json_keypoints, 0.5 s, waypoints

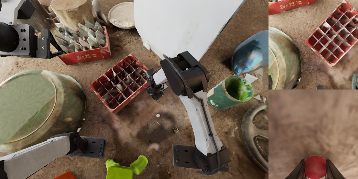R 334 -80 13, -1 0 -100, -71 -70 1, 26. L 267 297 534, 45 0 -89, 1 -100 0, 98. Camera 55 -2 789, 38 7 -92, 8 -100 -4
{"right": {"points": [335.0, -79.6, 132.6, 350.4, -63.4, 12.4, 317.4, -96.2, 12.8]}, "left": {"points": [213.4, 296.5, 641.2, 267.7, 238.0, 533.9, 267.2, 356.1, 534.2]}}

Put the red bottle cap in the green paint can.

{"right": {"points": [321.9, -107.5, 180.2, 338.2, -97.1, 60.0, 309.6, -126.3, 60.6]}, "left": {"points": [213.4, 296.5, 641.3, 267.8, 237.9, 534.1, 267.2, 356.1, 534.4]}}
